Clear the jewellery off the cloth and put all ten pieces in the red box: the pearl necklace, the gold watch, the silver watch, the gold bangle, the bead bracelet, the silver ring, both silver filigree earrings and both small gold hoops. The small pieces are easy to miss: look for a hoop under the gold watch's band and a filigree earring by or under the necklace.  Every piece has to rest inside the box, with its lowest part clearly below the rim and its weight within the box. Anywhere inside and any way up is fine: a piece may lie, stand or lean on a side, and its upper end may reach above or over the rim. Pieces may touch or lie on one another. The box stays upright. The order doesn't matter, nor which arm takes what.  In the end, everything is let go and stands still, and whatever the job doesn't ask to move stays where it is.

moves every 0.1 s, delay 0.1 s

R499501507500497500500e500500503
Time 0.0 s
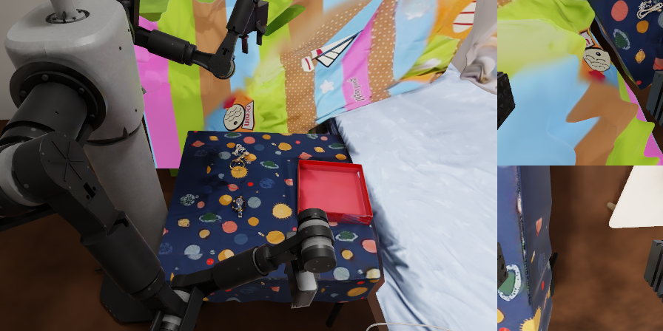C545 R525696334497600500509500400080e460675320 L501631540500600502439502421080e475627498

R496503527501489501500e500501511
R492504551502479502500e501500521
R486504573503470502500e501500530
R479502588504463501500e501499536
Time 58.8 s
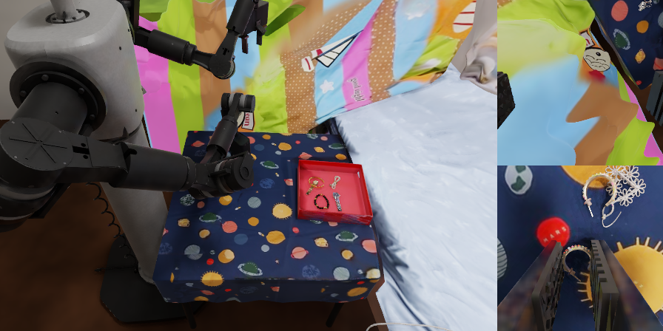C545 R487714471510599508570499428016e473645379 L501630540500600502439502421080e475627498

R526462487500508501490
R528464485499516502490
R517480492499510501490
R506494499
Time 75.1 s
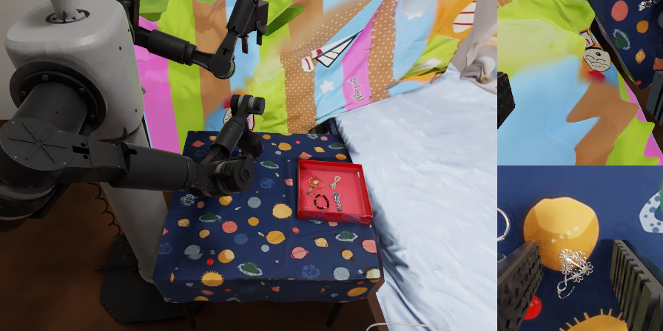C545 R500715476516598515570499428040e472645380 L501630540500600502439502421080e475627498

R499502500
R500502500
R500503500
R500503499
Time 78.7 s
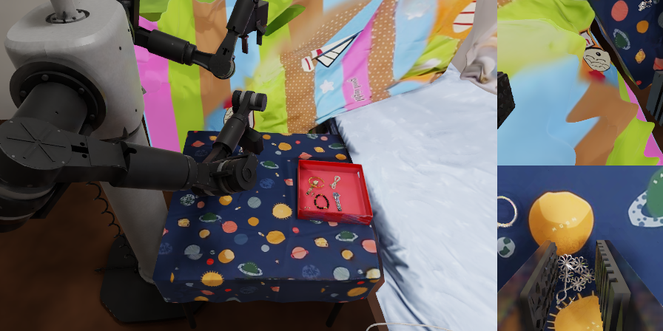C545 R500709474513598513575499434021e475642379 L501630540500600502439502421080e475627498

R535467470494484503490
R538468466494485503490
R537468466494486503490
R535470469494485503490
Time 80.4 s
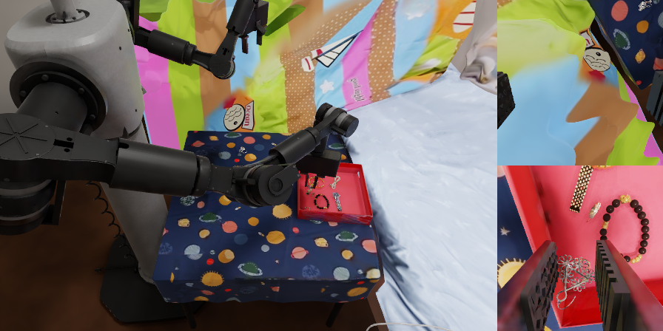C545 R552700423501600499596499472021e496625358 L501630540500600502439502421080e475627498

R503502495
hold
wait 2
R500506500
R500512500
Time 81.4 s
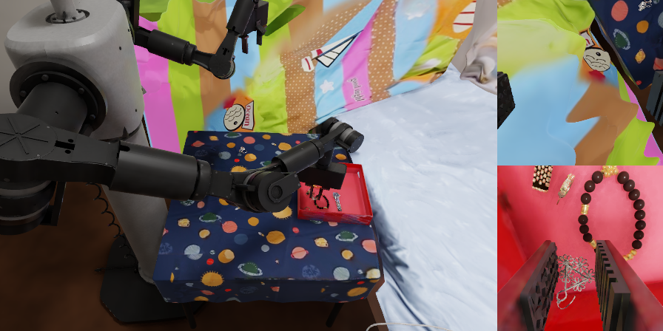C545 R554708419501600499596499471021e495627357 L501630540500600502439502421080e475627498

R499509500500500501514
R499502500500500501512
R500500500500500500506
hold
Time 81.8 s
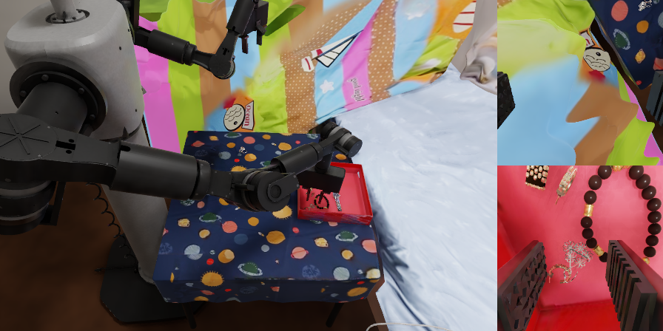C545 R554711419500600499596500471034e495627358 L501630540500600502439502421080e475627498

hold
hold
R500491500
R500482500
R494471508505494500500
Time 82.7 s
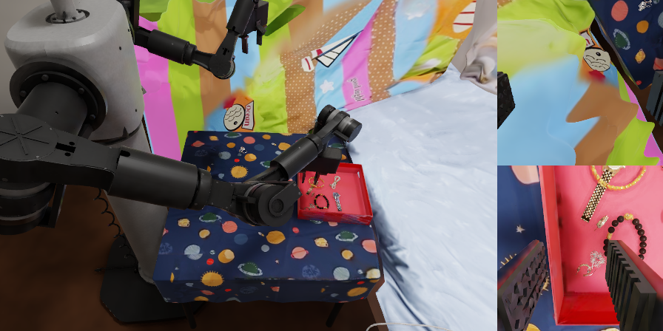C545 R547694428500599513599501489034e496629350 L501630540500600502439502421080e475627498

R497498502
hold
hold
hold
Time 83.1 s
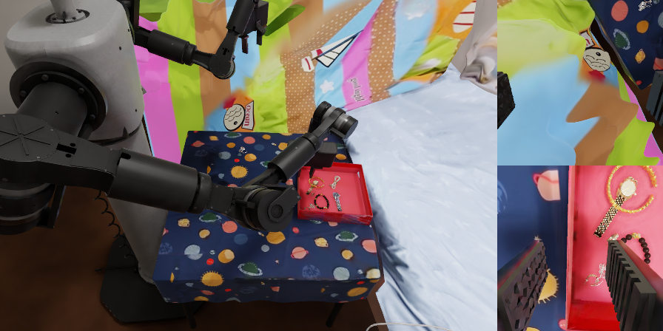C545 R545692430500599517600501493034e495631350 L501630540500600502439502421080e475627498

R488511518501498500500e495505511
R456535564505491500500e480519537
R414553610510484501500e461531563
R435533574506490502500e472520543
R422524579508489502500e466517545
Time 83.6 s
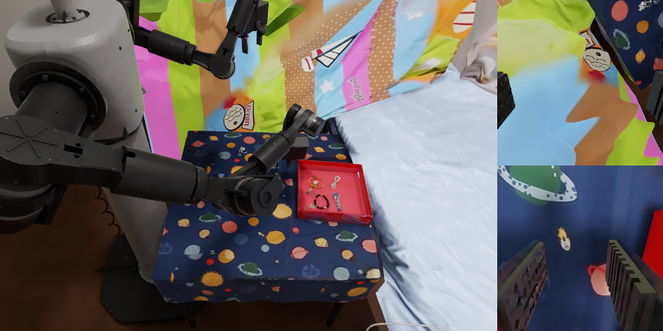C545 R525706458497597524600501507034e486638365 L501630540500600502439502421080e475627498

R403524601512486500500e455518554
R412513580510488501500e461512544
R460502533504495501500e483505518
R491501506
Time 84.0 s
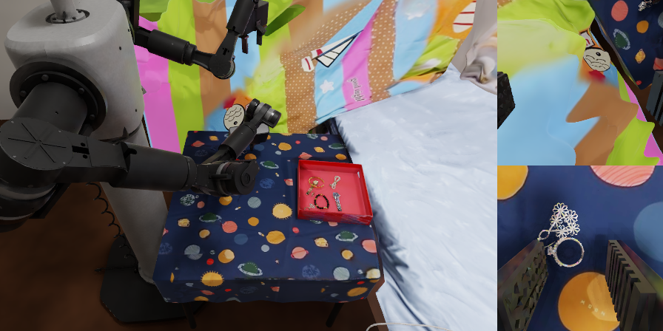C545 R495714489492593536598500522034e473644381 L501630540500600502439502421080e475627498

hold
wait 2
R500501500
R500502500
R499502500
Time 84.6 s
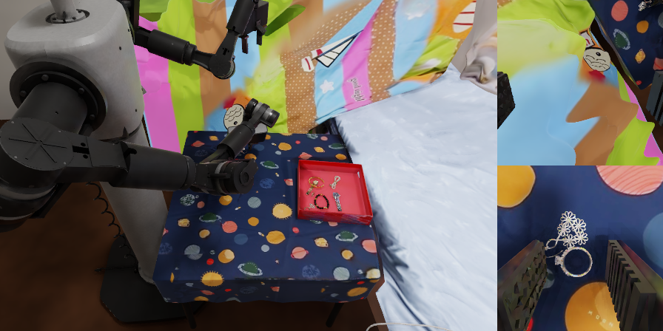C545 R494714490492593536598500522034e472644382 L501630540500600502439502421080e475627498

R499502500
hold
R500502500
R500503500
R499503500
R499502500
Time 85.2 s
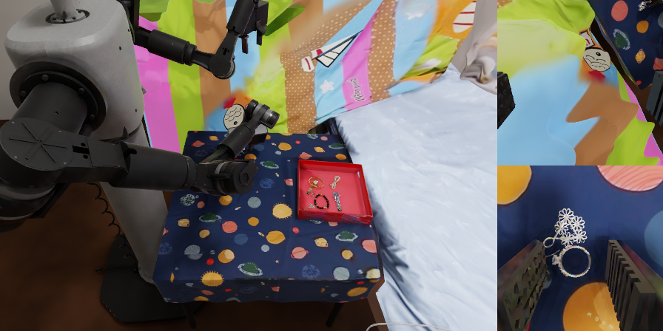C545 R494715490492593536598500522034e472644382 L501630540500600502439502421080e475627498

R500502500
R500503500
R500503500
R500502501
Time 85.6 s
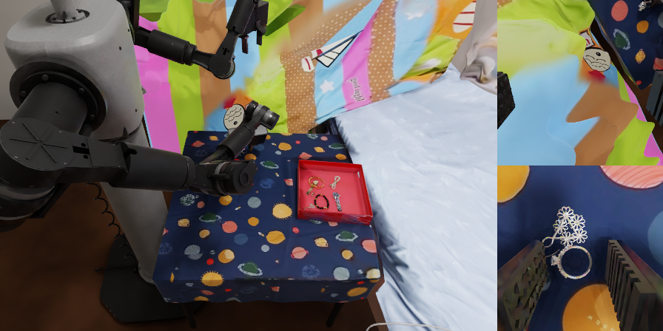C545 R494716490492593536598500522034e472644382 L501630540500600502439502421080e475627498

R500502501
R499502500e503497498
R499502500e504497498
R500500500
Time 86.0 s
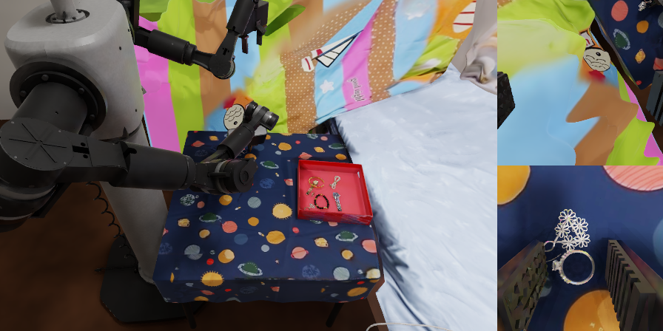C545 R494717490492593536597500522034e472644382 L501630540500600502439502421080e475627498

R500500500
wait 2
R500500500500500500495
R500500500500500500495
R500500500500500500490
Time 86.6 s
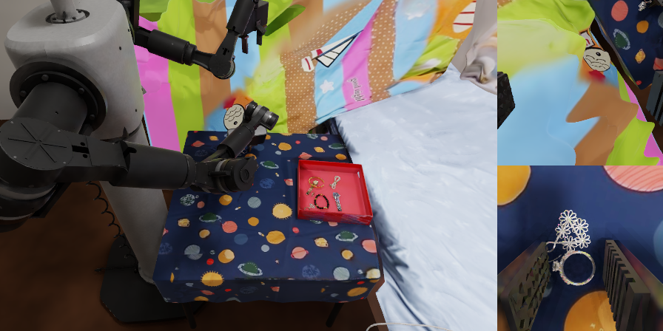C545 R494717490492593536597500522031e472643382 L501630540500600502439502421080e475627498

R500500500500500500490
R500500500500500500490
R500500500500500500490
R500500500500500500490
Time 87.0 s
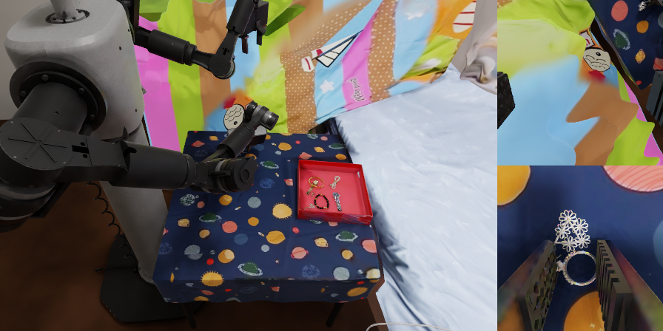C545 R494717490492593536597499522022e472643382 L501630540500600502439502421080e475627498

R500500500500500500495
R500500500500500500495
R500492500500500500495
R501484500500500500505
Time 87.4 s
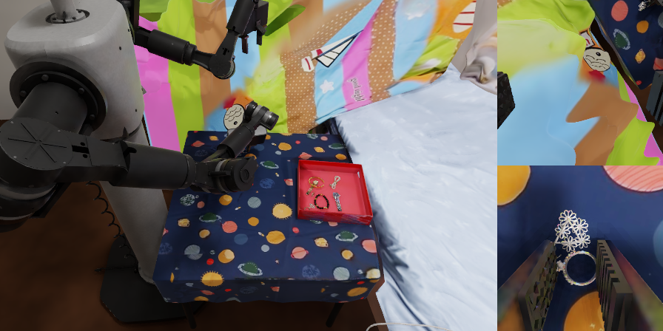C545 R494717490492593536597500522023e473643382 L501630540500600502439502421080e475627498

R510473495
R519463489
R532464482499505493500
R541468477498510487500
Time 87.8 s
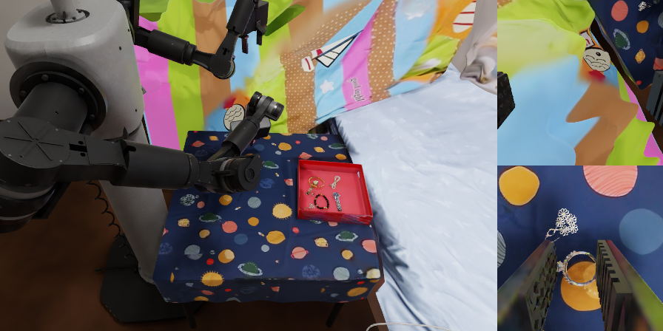C545 R499705487494593536598499521023e477640379 L501630540500600502439502421080e475627498

R543469475497510485500
R543469475496510485500
R540470477497511486500
R537472479497511486500e517480488
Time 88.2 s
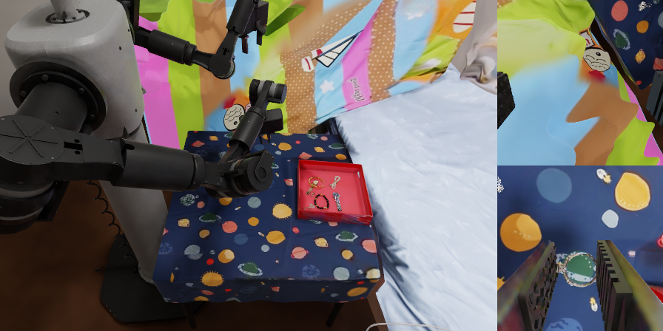C545 R516692476519594530598479505023e485635371 L501630540500600502439502421080e475627498

R520485488498505492500e511486494
R506495497499500497500
hold
hold
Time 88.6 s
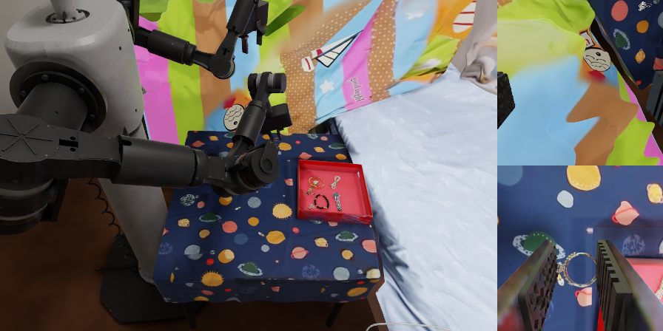C545 R524686472530592526595469498023e489630369 L501630540500600502439502421080e475627498

hold
R508502498e501501498
R530509492e502501495
R556519482501501500500e504502491
R575529469501503499500e505503486
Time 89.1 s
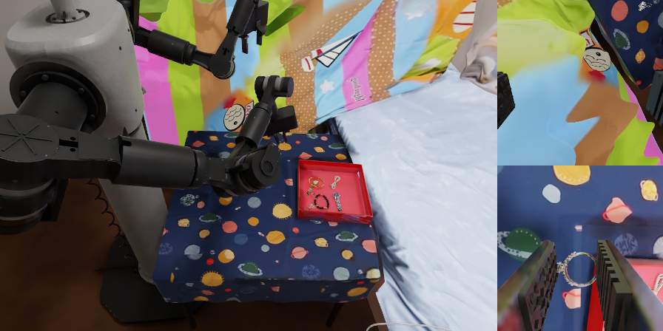C545 R533689470531591526595468499023e489630367 L501630540500600502439502421080e475627498

R582536454500504499500e506503485
R578539444499503499500e506503485
R567539441498503499500e505502486
R549534448498504499500e504501488
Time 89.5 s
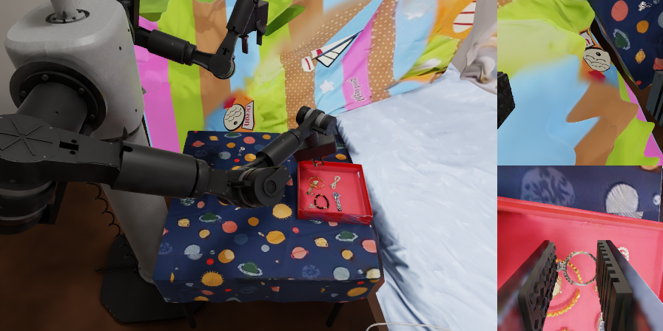C545 R566703451534591526594465497023e491631362 L501630540500600502439502421080e475627498

R528522466e503501492
R510509486e501501496
R501501497
hold
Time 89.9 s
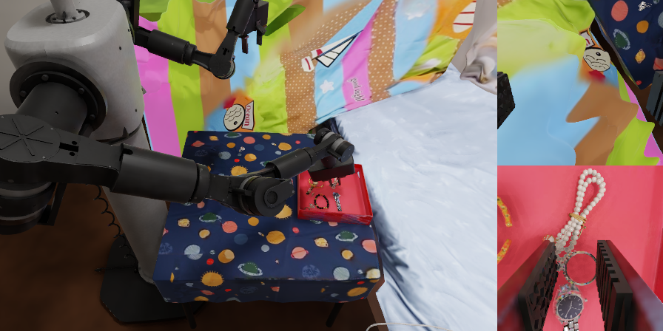C545 R576711438536591523593465495023e492632359 L501630540500600502439502421080e475627498

hold
hold
hold
R500500500500500500514
R500501500500500500512
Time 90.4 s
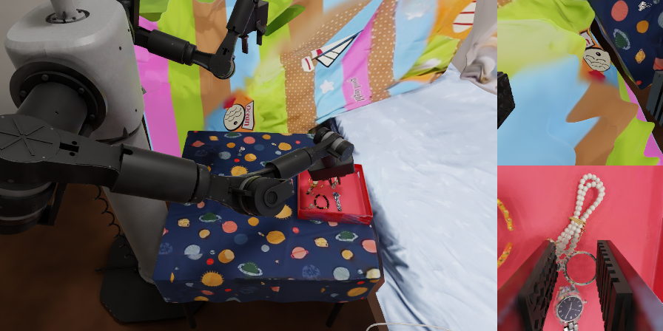C545 R576710439536590523593464495027e492632359 L501630540500600502439502421080e475627498

hold
hold
hold
hold
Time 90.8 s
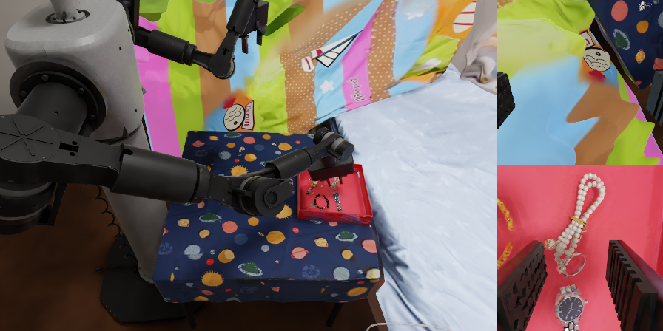C545 R576710439536590523593464495035e492632359 L501630540500600502439502421080e475627498

R500491500
R500482500
R493470506504502505500
R484461511508505512500
R475462519510506513500
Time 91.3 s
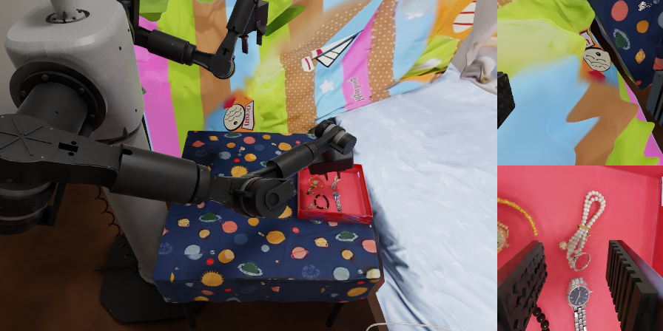C545 R572702441529592526596472492035e493631357 L501630540500600502439502421080e475627498

R467467525510506513500
R466472524509506513500
R468474523510506513500
R483485513506503507500
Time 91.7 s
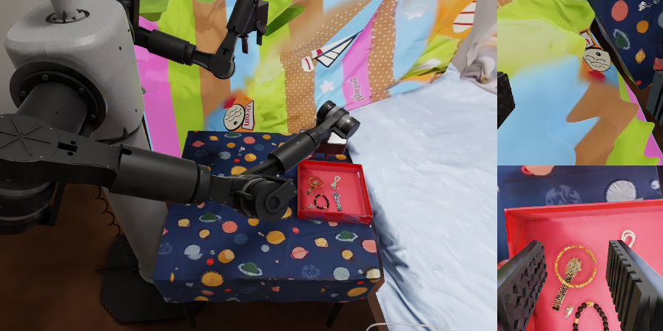C545 R559688450514592538598494479035e494629357 L501630540500600502439502421080e475627498

R497497503
hold
hold
R493507505e497502504
R472523522498501501500e490511513
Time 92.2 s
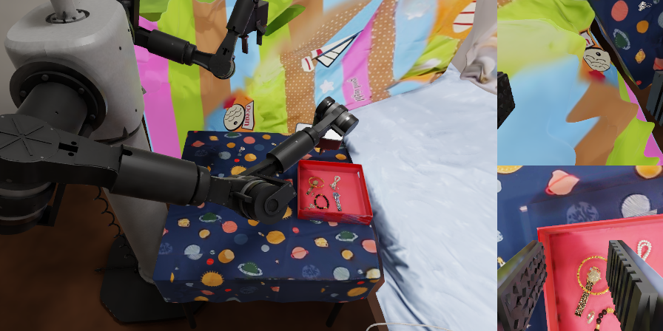C545 R556686453511591541597499477035e493631358 L501630540500600502439502421080e475627498

R445541541496500502500e480519526
R421550558497499501500e471526533
R405548565e464528536
R397539566501498500500e461526536
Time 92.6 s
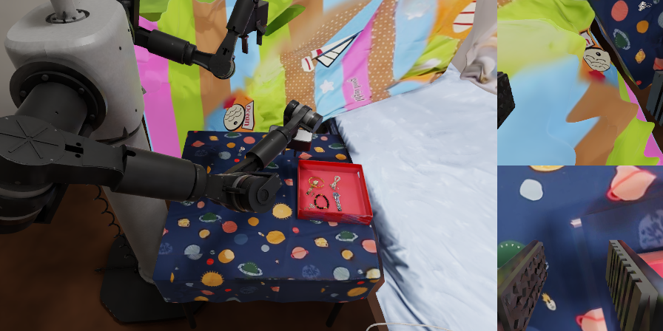C545 R532703471511592536597498475035e485639367 L501630540500600502439502421080e475627498

R402527561503497500500e463520533
R419515549504497500500e469514527
R448506530503498500500e480508517
R478502512e492503508
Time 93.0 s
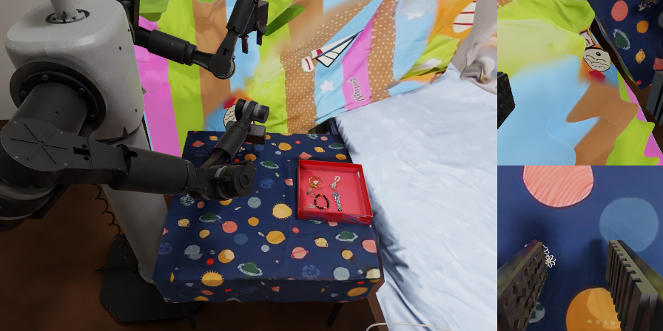C545 R497713494511591540597499477035e472647379 L501630540500600502439502421080e475627498

R495501502
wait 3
R500500500
R500502500
R501503499
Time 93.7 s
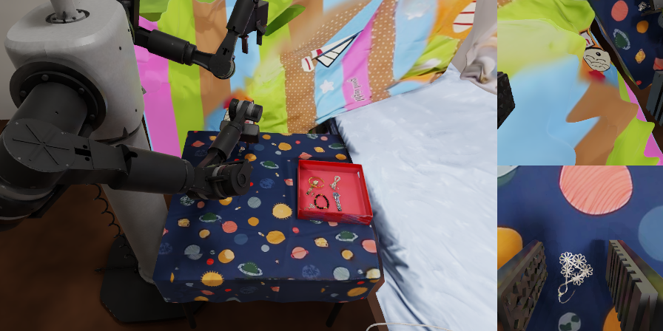C545 R493714496510591541597499477035e470648380 L501630540500600502439502421080e475627498

R500502499
R500502500
R500502500
R500502500
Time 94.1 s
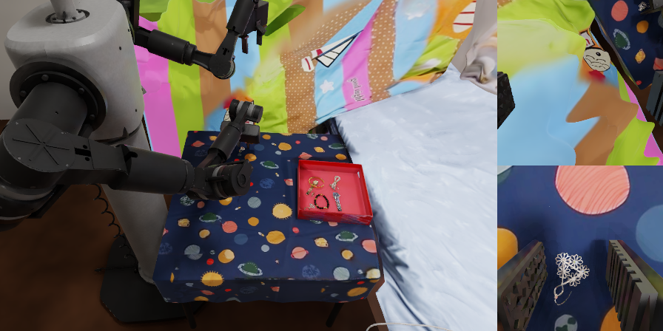C545 R494715495510591541597499477035e470648380 L501630540500600502439502421080e475627498

R500502500
R500503500
R500503500
R499502500
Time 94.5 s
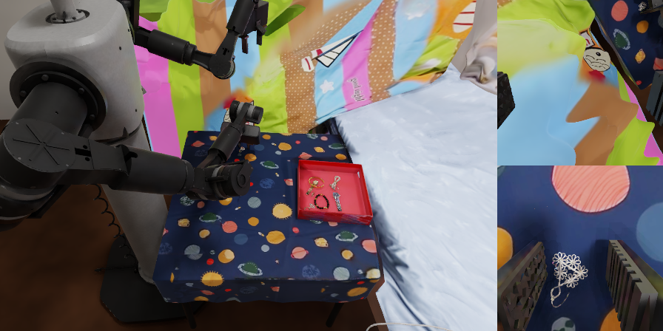C545 R494716495511591541597499477035e470648380 L501630540500600502439502421080e475627498

R500502500
R500503500
R500503500
R500503500
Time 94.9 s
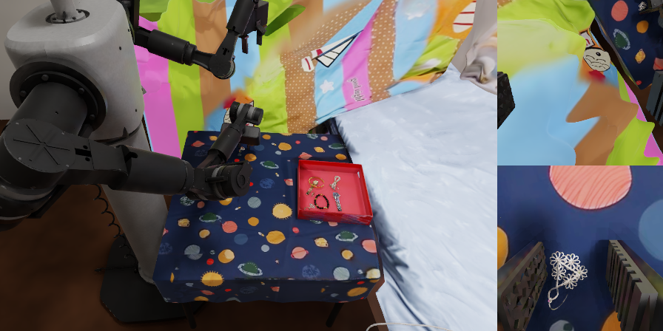C545 R494717495511591541597499477035e469648380 L501630540500600502439502421080e475627498

R499502500
R500500500
hold
R500500500
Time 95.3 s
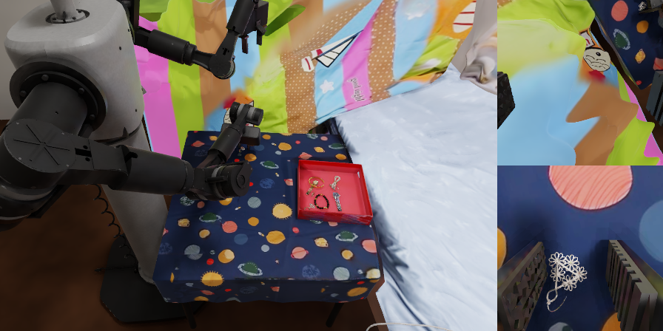C545 R494717495511590541597499477035e469648380 L501630540500600502439502421080e475627498

R499499499
hold
hold
hold
R500501500
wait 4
R500501500
R500502500
hold
hold
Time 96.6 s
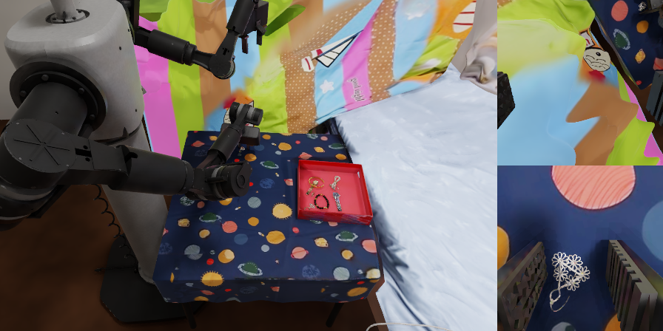C545 R494717495510590541597499477035e469648380 L501630540500600502439502421080e475627498

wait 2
R500500500500500500495
R500500500500500500495
R500500500500500500490
R500500500500500500490
R500500500500500500490
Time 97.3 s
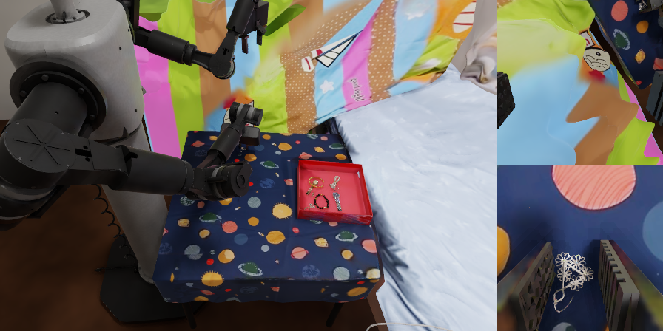C545 R494717495510590541597499477025e469648380 L501630540500600502439502421080e475627498

R500500500500500500490
R500500500500500500490
R500500500500500500495
R500500500500500500495
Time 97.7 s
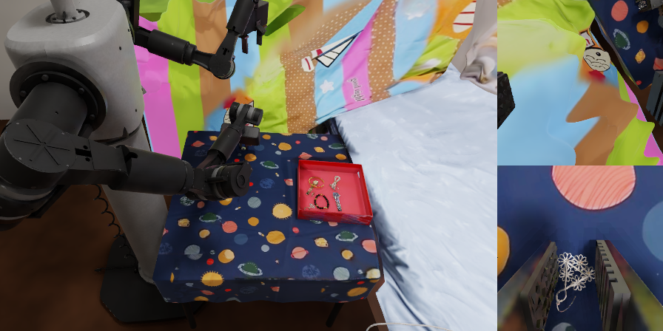C545 R494717495510590541597499477021e469648380 L501630540500600502439502421080e475627498

R500492501500500500495
R500483501500500500505
R509470494497501497500
R517461488494501495500
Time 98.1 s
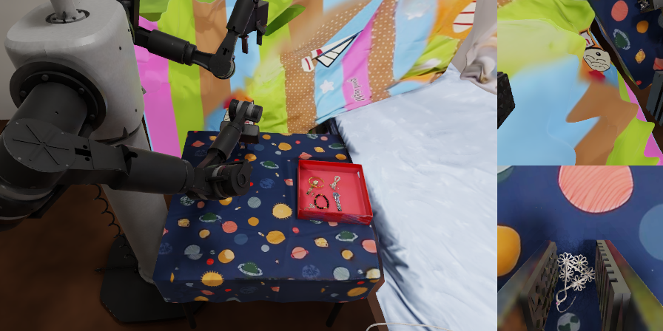C545 R494713494511591540597498477022e471647380 L501630540500600502439502421080e475627498

R529462482494501494500
R537466475494501493500
R541468471490502491500
R541468471487503489500
